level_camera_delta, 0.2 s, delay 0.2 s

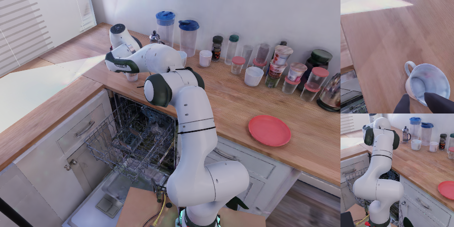R -249 770 1130, -6 92 40, 80 -20 57, 30. Camera 871, 0 71 71, 100 0 0

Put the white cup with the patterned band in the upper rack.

R497503506498499500499
